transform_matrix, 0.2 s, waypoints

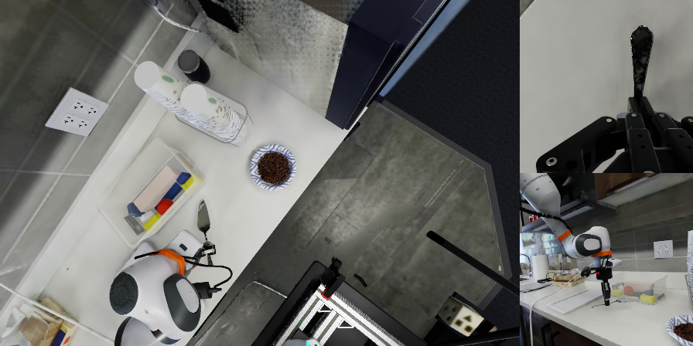R 461 -144 49, -2 0 -100, 71 70 -2, 8. Camera 316 -489 758, 19 6 -98, -80 -57 -19
matrix: -0.704 0.709 -0.025 0.461 0.710 0.704 -0.002 -0.144 0.016 -0.019 -1.000 0.049; gripper: 0.008

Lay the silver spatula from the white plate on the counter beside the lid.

matrix: -0.860 0.511 0.001 0.456 0.511 0.860 0.002 -0.118 0.000 0.002 -1.000 0.053; gripper: 0.000
